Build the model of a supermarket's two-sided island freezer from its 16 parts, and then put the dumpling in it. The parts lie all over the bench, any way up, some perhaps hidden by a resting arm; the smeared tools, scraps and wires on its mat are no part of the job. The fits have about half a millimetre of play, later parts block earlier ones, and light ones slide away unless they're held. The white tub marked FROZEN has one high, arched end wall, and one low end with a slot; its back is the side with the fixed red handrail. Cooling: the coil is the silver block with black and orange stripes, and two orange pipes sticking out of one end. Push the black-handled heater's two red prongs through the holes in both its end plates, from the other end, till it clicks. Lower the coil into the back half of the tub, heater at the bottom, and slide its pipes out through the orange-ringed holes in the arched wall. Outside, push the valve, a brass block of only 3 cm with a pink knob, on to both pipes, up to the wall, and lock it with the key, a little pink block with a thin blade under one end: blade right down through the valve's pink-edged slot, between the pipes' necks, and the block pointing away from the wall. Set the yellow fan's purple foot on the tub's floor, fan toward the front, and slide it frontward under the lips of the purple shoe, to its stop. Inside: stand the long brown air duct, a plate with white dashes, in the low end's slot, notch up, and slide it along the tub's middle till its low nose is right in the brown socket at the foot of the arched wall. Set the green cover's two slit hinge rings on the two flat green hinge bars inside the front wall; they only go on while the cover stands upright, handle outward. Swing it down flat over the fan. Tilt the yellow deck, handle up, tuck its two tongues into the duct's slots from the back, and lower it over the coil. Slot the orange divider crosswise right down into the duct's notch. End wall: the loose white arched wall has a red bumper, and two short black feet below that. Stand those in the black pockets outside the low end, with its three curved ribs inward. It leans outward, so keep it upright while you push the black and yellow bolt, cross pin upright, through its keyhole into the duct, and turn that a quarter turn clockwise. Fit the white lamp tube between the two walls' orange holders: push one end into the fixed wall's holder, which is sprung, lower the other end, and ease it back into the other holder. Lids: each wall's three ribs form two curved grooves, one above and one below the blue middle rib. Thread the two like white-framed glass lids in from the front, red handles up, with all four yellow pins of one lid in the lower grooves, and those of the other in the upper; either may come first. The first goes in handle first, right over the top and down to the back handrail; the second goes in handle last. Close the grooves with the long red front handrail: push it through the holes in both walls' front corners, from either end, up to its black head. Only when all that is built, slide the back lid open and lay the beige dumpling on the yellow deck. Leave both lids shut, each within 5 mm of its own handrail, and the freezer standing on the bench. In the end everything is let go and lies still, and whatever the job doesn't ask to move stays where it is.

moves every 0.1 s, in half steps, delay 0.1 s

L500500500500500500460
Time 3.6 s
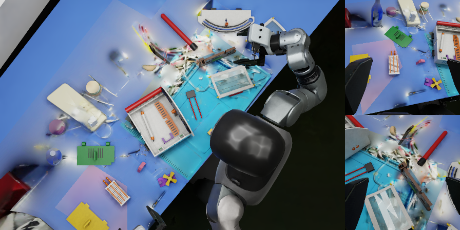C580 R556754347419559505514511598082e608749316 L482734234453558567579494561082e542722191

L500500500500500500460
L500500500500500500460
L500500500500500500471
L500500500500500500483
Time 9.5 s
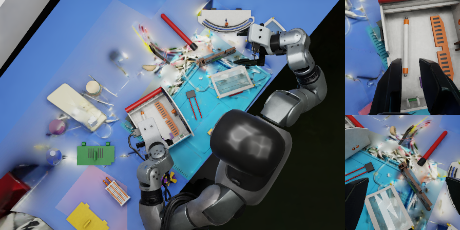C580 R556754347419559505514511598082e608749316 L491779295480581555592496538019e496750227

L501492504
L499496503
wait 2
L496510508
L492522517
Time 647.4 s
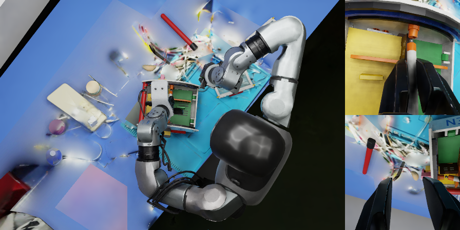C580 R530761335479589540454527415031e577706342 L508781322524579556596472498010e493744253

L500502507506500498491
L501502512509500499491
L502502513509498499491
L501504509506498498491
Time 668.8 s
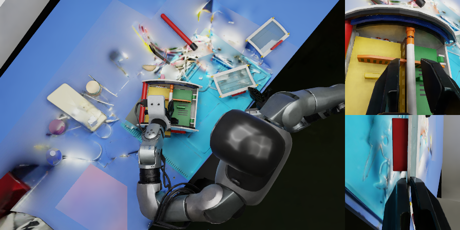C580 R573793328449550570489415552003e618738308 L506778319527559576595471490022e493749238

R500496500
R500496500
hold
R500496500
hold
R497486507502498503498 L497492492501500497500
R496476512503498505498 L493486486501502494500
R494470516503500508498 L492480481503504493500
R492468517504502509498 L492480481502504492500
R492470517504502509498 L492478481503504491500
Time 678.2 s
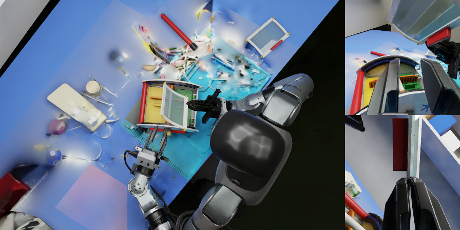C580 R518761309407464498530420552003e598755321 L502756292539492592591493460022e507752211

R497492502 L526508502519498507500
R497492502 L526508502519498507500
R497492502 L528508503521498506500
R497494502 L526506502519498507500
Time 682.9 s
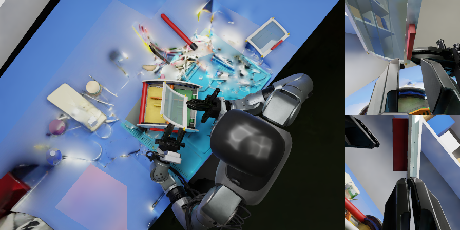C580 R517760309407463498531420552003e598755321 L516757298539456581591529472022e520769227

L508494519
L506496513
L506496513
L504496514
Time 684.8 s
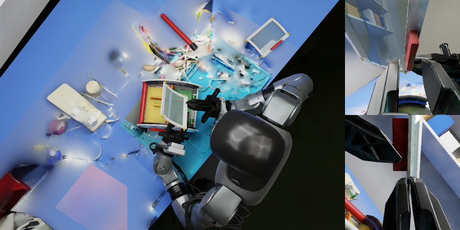C580 R517760309407463498531420552003e598755321 L518754303539458582591528471022e519769228

L500500500500502500491
L503502501498502501494
L503504501498502501494
L503504501498502501494
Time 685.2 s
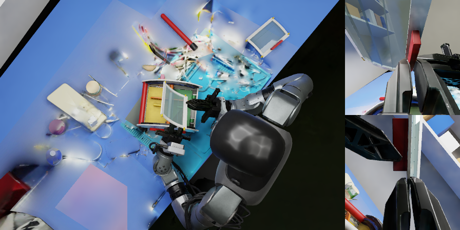C580 R517759309407463499531420552003e598755321 L518754303539458582591529471006e519769228

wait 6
R500500500500500500524
R500500500500500500524
R498500501500500500516 L497498499
L494496499
L494496499
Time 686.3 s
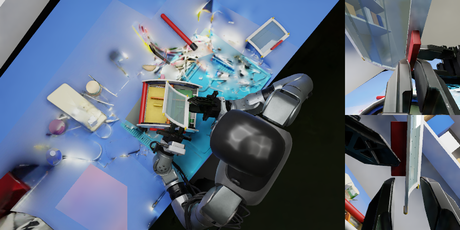C580 R517759309407463498531420552025e598755321 L519755303541459582591529469006e519769228

L496496498
L496496498
R506504501 L496496498
R510506501 L496496498
R514508500 L496496498
R514508500 L497496499
R514508500 L499496498
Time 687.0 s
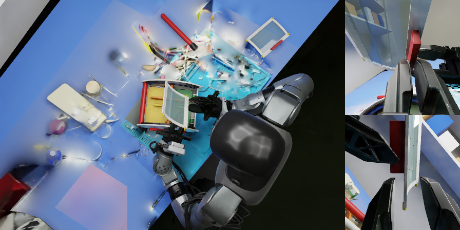C580 R518760309407463499531421552025e599755321 L518755303541459582591529469006e519769228

R513506498
R512506499
R511506498
R511506498
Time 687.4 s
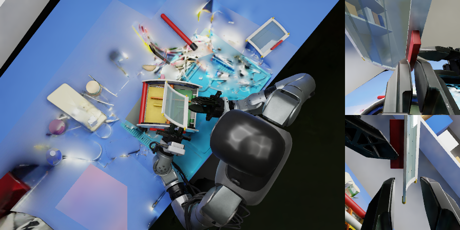C580 R520760309407462499531421552025e600754321 L518755303540459582591529470006e519769228

R511506498
R512506499
R512508499
R512508499
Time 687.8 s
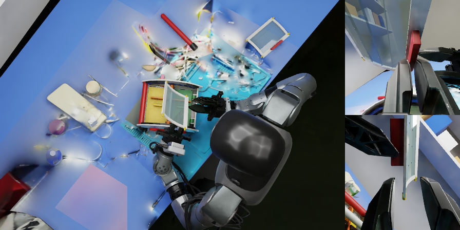C580 R521761309407462499532421552025e600754321 L518755303540459582591529470006e519769228

R513508498
R512506497
R511506498
R508506497
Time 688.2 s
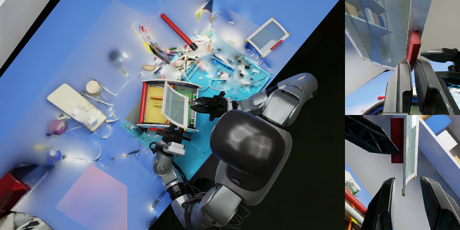C580 R523761309407462499532421552025e601753321 L518755303540459582591529470006e519769228

R506504498
R504504499
R504504499
R504504499
R504504499
R504504499
R504502499
hold
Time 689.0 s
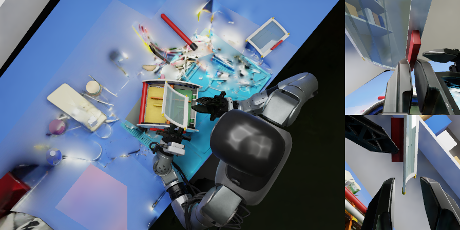C580 R523762309407462499532421552025e601753321 L518755303540459582591529470006e519769228

hold
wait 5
R503508505505504497500e503498498
R516524521518512491500e513490498
R536544543537522480500e527476497
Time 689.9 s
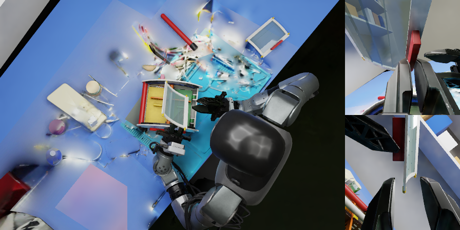C580 R524762309407463498531420551025e601752321 L518754303540459582591529470006e519769228

R560560565558530468500e538462496
R584562579575532462500e545448496
R603554583592528458500e545436496
R617540578604518455500e541428497
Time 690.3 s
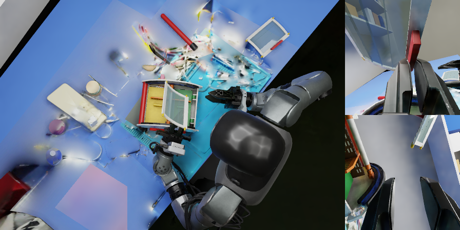C580 R537773321402483506517403514025e609744320 L518754303540459582591529470006e519769228

R625522568612502452500e533420499
R622504553612484452500e524416503
R614490534607468455500e513418508
R600482517598454459500e502424511
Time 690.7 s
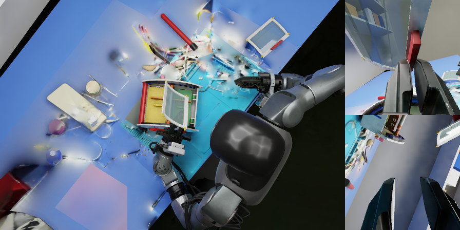C580 R561776332401512502488413453025e615729320 L518754303540459582591529470006e519769228

R588480502584444463500e494432513
R574480492567440467500e490444514
R562484488552444473500e487456513
R547488491538456482500e488470511
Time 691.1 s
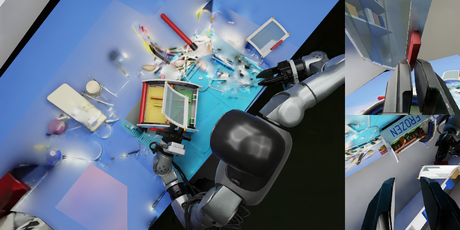C580 R575770332409537481496446416025e615717322 L518754303540459582591529470006e519769228

R531494496524472489500e493484507
R518498502513486494500e497494502
R512502507507496496500
R510504508504500495500
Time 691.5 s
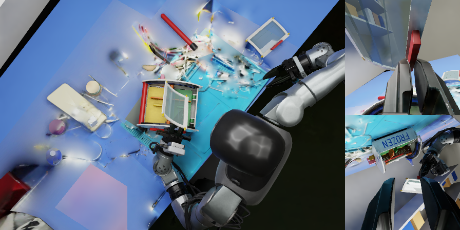C580 R579768330415544471508456410025e613714323 L518754303540459582591529470006e519769228

R510504508
R510504508
R509504506
R509504506
R510504508
R508504509
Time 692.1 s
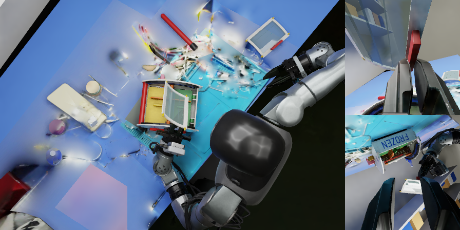C580 R579768330416544470509456411025e613714323 L518754303540459582591529470006e519769228

R508504509
R508504509
R508504509
R508504509
R506504506
R505502504
hold
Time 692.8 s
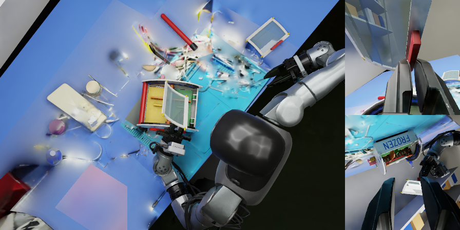C580 R580769330416546471508457410026e613714323 L518754303540459582591529470006e519769228

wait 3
L503496501503504515494
L506492501504510531494
L507494503506512544494
L508498502506512544494
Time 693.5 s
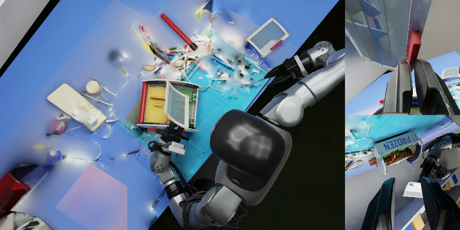C580 R580769330416546471508457410026e613713323 L519753303547461579586539468006e516768230

L508500502506512544494
L508502502504512545494
L509504503504512545494
L511506505506512544494
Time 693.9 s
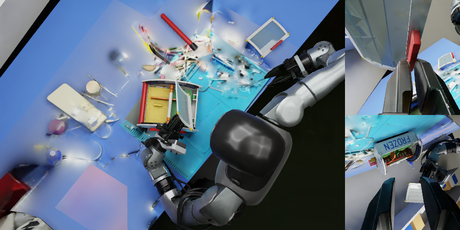C580 R580769330416546471508457410026e613713323 L521753303563474573569562463006e511766233

L511508505506512544494
L509510506506512544494
L512510507506512544494
L512510507506512544494
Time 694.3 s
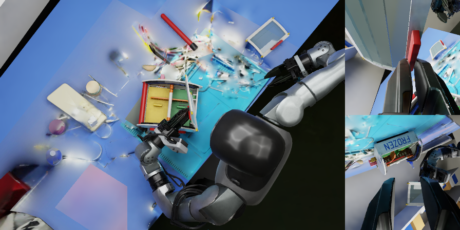C580 R580769330416546471507457410026e613713323 L523755304574490567547579461006e506763237

L513512508506512544494
L514512510506512544494
L514516510506512544494
L514516510506512544494
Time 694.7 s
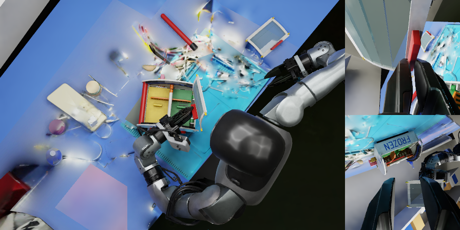C580 R580769330416546471507457410026e613713323 L525758304579506561524589461006e503761240

L514514510507512543494
L514516510507512543494
L515516512508512545494
L515518512507512546494
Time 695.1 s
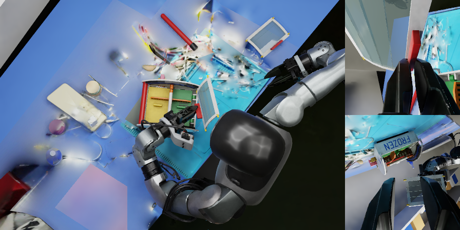C580 R580769330416546471507457410026e613713323 L527762305579527555493593464006e501759245

L512518511507512546494
L511518512506512544494
L512520511506512544494
L512520511506512544494
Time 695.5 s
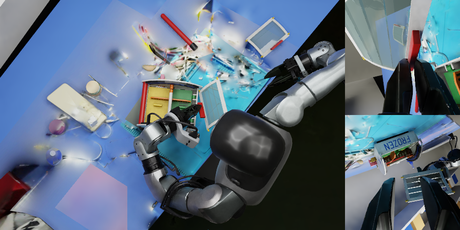C580 R580769330416546471507457410026e613713323 L529765307574544550468589469006e500758248

L513520513507512546494
L512520514507512546494
L511522512507512546494
L508522512506512544494e492482520
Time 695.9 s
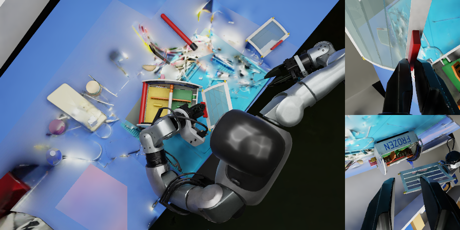C580 R580769330416546471507457410026e613713323 L531770308564562546442578476006e500756251

L506520513507512543494e489480519
L507520514507512543494
L504520514507510543494
L504518514506510544494
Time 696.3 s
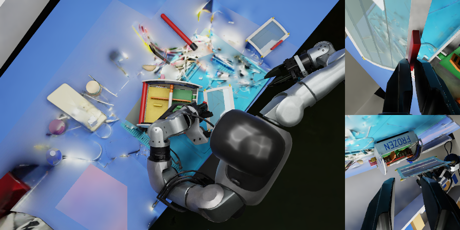C580 R580769330416546471507457410026e613713323 L531774309549575544421560486006e499754255

L502518513506508544494
L499518513506508544494e493476522
L496518512507508543494e489472519
L498516511507510543494
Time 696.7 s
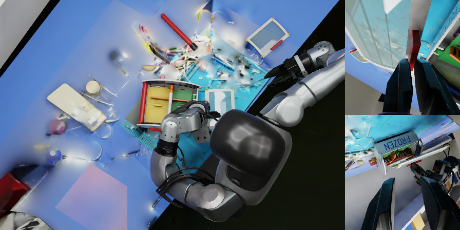C580 R580769330416546471507457410026e613713323 L532777311529585544406534497006e500752259

L497512509504504528494
L492508510506504530494
L491508511507504536494e496476519
L491508511509508542494e494468523
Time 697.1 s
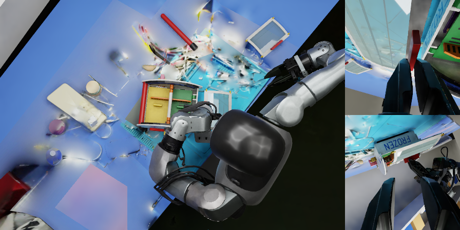C580 R580769330416546471507457410026e613713323 L531780311514588545401513503006e500749262

L488512511510508544494
L491508508506504527494
L493500512506498513494
L492494510503496505494
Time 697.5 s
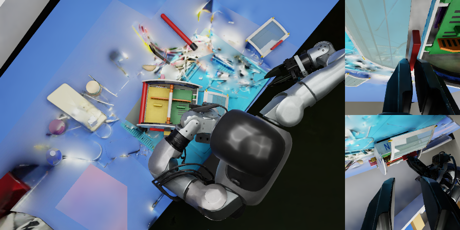C580 R580769330416546471507457410026e613713323 L530782312499588547401493511006e499746265

L495492511504496502494
L495492511
L495492511504496502494
L495492511504496502494
L495492511503496501494
L495492511504496499494
L495492511504496499494
L495492511506494501494
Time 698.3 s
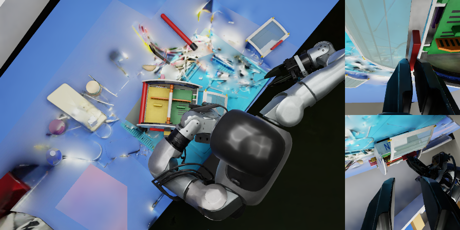C580 R580769330416546471507457410026e613713323 L530782312498588547401492511006e499746265

L495492511503494501494
L495494511503494501494
L496496508503496501494
L499498506503498501494
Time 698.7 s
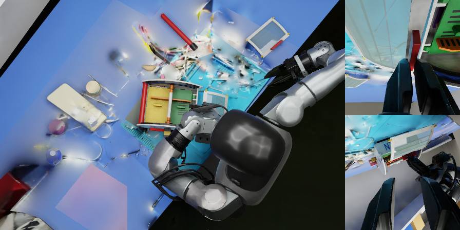C580 R580769330416546471507457410026e613713323 L530782312498588547401492511006e499746265

L499498506
L497496507e493486504
L496496508e493484504
L498494508
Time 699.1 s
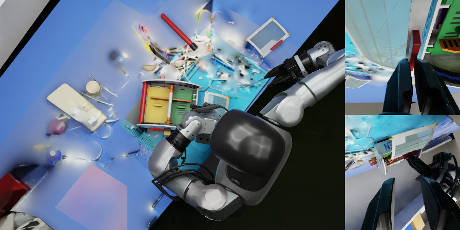C580 R580769330416546471507457410026e613713323 L531782311499588547401492513006e499746265

L496494508
L494492509
L493492512
L493494512
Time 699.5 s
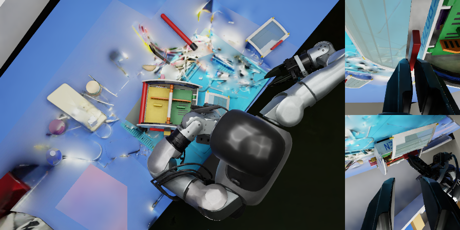C580 R580769330416546471507457410026e613713323 L531782311499588547401492513006e499745265

L493494512
L493494512
L493494512
L493492512
L493494512
L492494510
L492494510
L493492512
L493492512
L493492512
L493494512
L493492512
L494494509
L494494509
L496494508
L496494508
L496494508
L496494508
L496494508
L496496508
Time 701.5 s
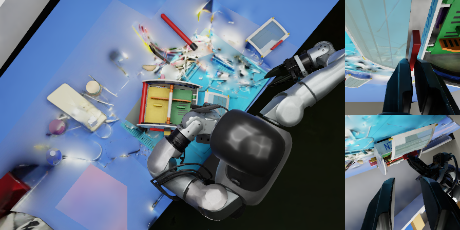C580 R580769330416546471507457410026e613713323 L531782311499588548401492512006e499744265

L496498505
L498498504
hold
hold
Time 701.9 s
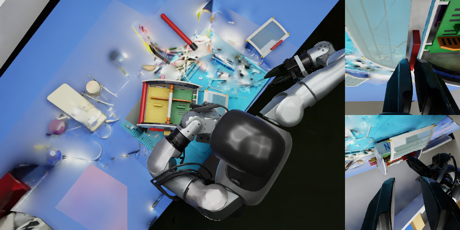C580 R580769330416546471507457410026e613713323 L530781312498588548401492510006e499744265

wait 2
L496498505506504498494
L495496511514508496494
L493494512517510496494
L497496507512508499494
L500498500506506501494
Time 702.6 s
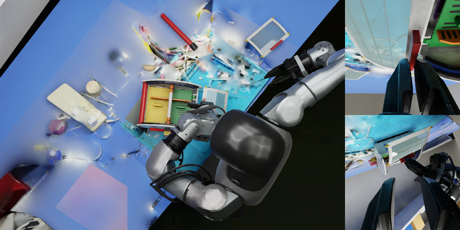C580 R580769330416546471507457410026e613713323 L529781314501584554401493512006e498745263

L502502496
L502504496
L502504496
L502504496
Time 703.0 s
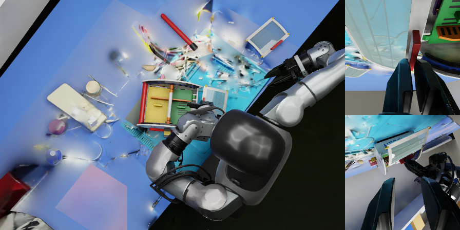C580 R580769330416546471507457410026e613713323 L529780315501583556401493513006e498745263

L502504496
L502502496
L502502496
L502504496
L502502496
L502502496
L502504496
L502504496
L502502496
L502502496
L502502496
L502502496
L501502497
L501502497
L502502496
L502504496
L502504496
L501504494
L501504494
L501504494
L501504494
L501504494
L502504496
L502504496
L502504496
L502504496
L502504496
L502504496
hold
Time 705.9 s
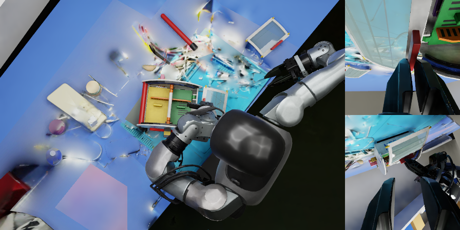C580 R580769330416546471507457410026e613713323 L529781314502583556401493514006e498745263

hold
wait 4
L497504499
L494506502
L491508501
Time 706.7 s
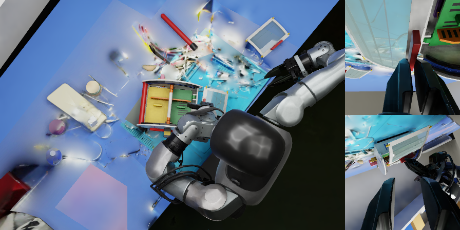C580 R580769330416546471507457410026e613713323 L530781314502583556401493515006e498746262

L488510501
L488510501
L488508501
L487508499
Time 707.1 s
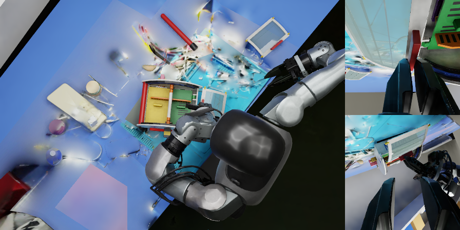C580 R580769330416546471507457410026e613713323 L528783314502583556401493515006e497746261

L489508498
L490506499
L488506501
L489506502499498498494
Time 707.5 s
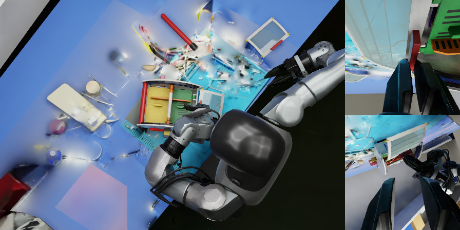C580 R580769330416546471507457410026e613713323 L527784313502583555401493515006e497747260

L488506503
L489508505494494499494
L489508505491490501494
L489508505489488502494
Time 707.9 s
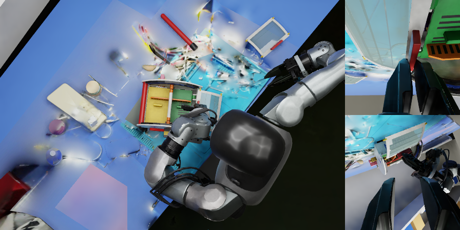C580 R580769330416546471507457410026e613713323 L525786313501584554401493513006e497747259

L492508503488490501494
L493504504493492500494
L495500503497494499494
L498498504
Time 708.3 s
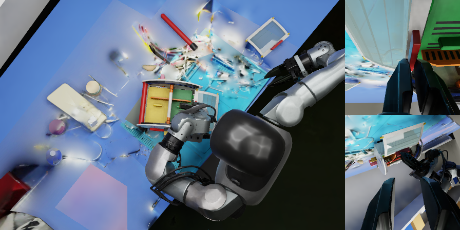C580 R580769330416546471507457410026e613713323 L523787313498587549401493509006e497746261

L498498504
hold
hold
hold
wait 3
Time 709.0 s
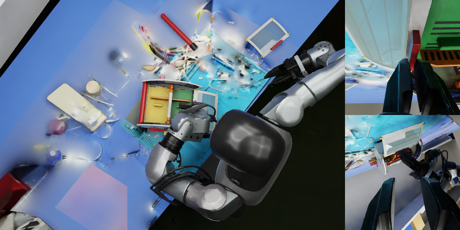C580 R580769330416546471507457410026e613713323 L523787314497587548401493508006e497746261

hold
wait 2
L504498499
L507498500
L506500501
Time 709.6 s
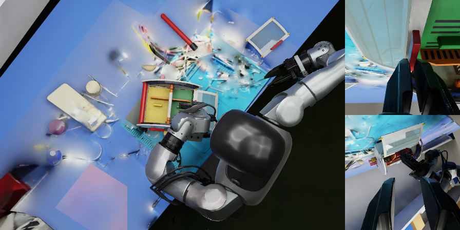C580 R580769330416546471507457410026e613713323 L523787314497587549401493507006e497746262

hold
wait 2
L498498501
L496496501
L494494502
